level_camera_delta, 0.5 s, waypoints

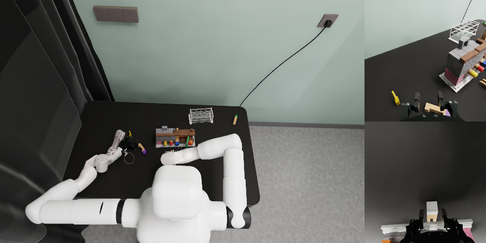R -31 1268 513, 1 93 36, -100 0 4, 32. L -264 1169 600, 48 42 77, 85 0 -53, 35. Camera 1309, 2 85 53, 100 -3 0

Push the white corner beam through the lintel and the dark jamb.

R501518506500500500501 L500500500500500500501
